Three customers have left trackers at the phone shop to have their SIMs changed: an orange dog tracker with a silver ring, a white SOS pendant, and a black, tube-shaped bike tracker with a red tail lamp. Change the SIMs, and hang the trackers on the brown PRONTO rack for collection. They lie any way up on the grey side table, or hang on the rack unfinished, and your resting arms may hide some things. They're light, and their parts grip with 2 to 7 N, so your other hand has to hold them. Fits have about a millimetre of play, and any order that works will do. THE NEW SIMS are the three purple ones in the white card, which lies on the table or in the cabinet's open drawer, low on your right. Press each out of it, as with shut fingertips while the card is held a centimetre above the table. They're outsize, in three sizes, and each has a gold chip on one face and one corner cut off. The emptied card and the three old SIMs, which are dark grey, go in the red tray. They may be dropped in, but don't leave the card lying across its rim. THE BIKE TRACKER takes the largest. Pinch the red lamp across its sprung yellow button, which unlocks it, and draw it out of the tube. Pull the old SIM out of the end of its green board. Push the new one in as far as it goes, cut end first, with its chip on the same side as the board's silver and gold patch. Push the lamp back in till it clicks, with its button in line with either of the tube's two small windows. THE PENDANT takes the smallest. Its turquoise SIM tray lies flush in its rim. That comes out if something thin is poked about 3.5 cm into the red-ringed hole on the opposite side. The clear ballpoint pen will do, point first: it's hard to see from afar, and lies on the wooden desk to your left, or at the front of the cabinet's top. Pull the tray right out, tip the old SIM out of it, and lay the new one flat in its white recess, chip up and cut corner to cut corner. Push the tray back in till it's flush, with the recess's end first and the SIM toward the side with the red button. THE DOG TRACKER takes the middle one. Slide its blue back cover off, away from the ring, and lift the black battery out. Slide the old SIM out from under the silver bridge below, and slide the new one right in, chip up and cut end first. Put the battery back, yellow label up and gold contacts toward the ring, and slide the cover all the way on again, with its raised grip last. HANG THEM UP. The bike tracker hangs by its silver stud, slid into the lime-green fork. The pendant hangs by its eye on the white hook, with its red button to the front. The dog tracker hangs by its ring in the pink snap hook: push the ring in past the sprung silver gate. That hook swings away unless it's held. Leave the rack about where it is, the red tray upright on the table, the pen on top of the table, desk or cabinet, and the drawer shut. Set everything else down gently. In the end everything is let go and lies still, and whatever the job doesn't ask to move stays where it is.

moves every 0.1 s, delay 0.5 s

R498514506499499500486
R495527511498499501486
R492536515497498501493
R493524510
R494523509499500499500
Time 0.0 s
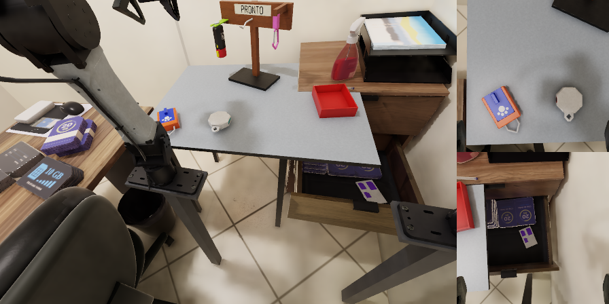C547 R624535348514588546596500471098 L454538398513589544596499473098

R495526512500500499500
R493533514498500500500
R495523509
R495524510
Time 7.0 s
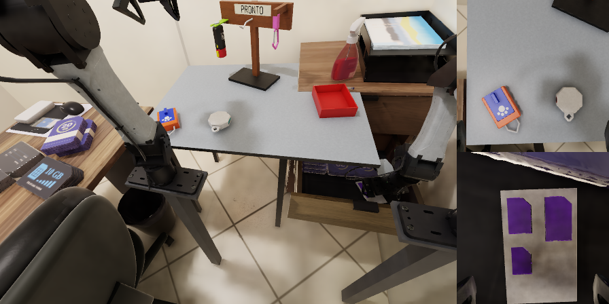C547 R618694355499595532600499507085 L454538398513589544596499473098

hold
hold
hold
R505506504
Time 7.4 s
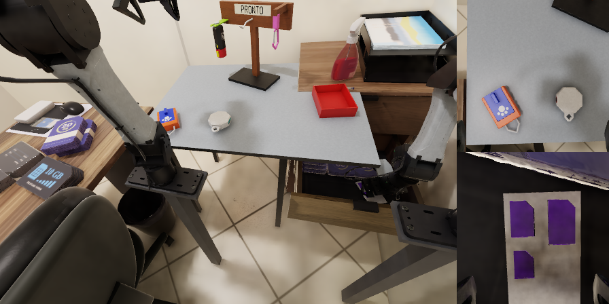C547 R618695356498595532600500507085 L454538398513589544596499473098

R509511508
R509512508
R505511504
R502510502
R500510500
R499507499
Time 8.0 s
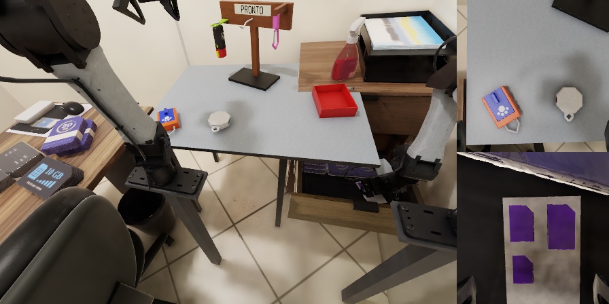C547 R618696357498594533600500508085 L454538398513589544596499473098

R499507499
R499507500499501502500
R499509500
R498508500
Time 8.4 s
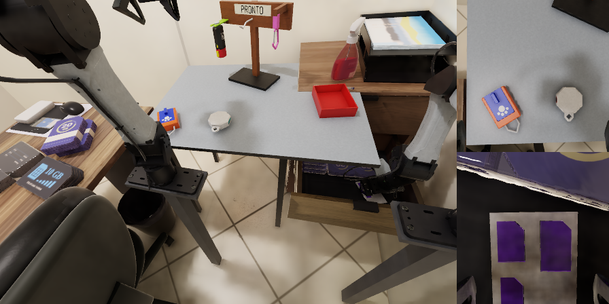C547 R619700360498594534600499509085 L454538398513589544596499473098

R498505499
R498503498
R499502498
R499502498
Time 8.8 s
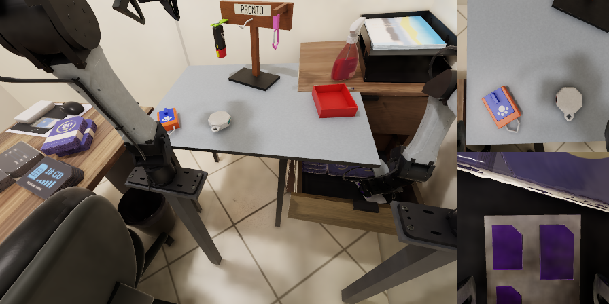C547 R620702361497594534600499509085 L454538398513589544596499473098

R499502498
R499502498
R499502498
R499502498
R499502498
R499502498
R499502498
R498502498
R498502498
R499502498499501501460
R499502498499501501460
R499502496498501501460
R499502496498501500460
R499502497498501500460
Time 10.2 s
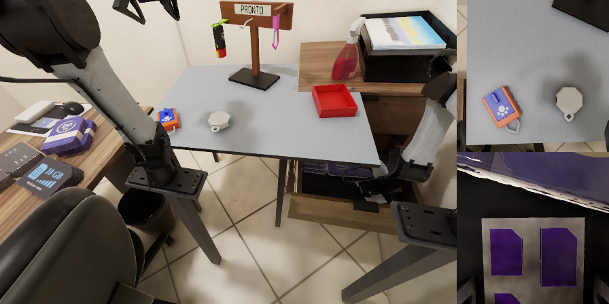C547 R619703361497594534600500509085 L454538398513589544596499473098

R500502497
R500501497
R500501498
R500501498
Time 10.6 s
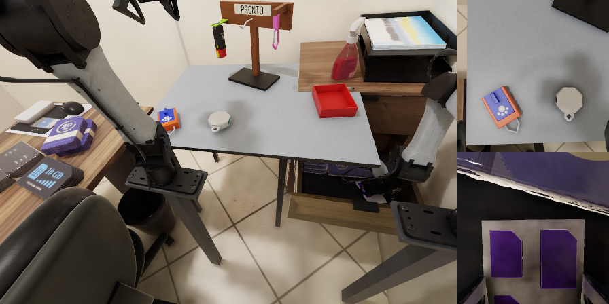C547 R619703362497594535600500509067 L454538398513589544596499473098

R500501498
R500501498
R500501498
R500501498
R500501498
R500501498
R500501498
R500501498
R500501498
R499486496 L503496500501497495490
R499472494 L506493500501494490490
R499463495 L508490500501493487495
R504452505501502498490 L509489501502491482500
R509447512503503495490 L510488501503490478500
R509458513503503495490 L509489500503492482500
R500461508503507496490 L511492497501493482500
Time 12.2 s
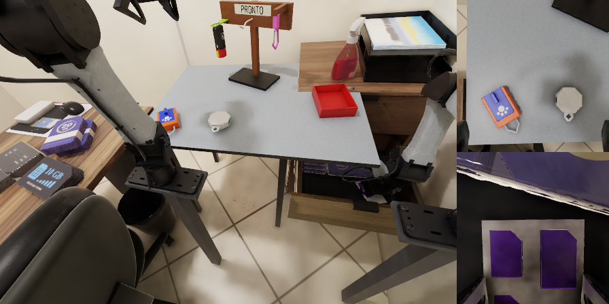C547 R619703360496594533600501509067 L454538398514589544597498474091

R490461500502510497490 L513494498501493481500
R488463500503510497490 L511496498501493482500
R490461503504512497490 L513497497500493481500
R491458502503515497490 L514497497500493479500
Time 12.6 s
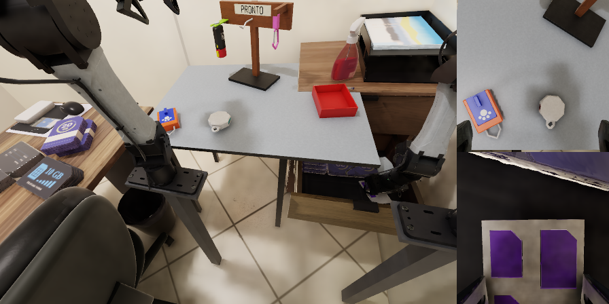C547 R618691356496595530600502508067 L456536399522586546597484483089

R494461504504514497490 L513498497499494482500
R496459502503513497490 L516500497498494480500
R499457496501513497490 L519501498498494479500
R501460499501511497490 L517501497498495481500
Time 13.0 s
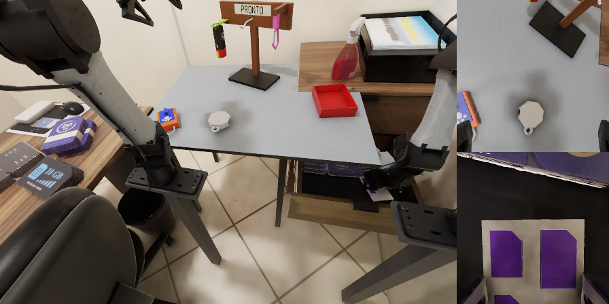C547 R613682354498595530600501503067 L458536399532581548595469489089

R509459501502511497490 L519502495497496481500
R515457500502512497490 L522504495496496479500
R517459501503511497490 L521504495496497481500
R517456504504510496490 L522506494495497480500
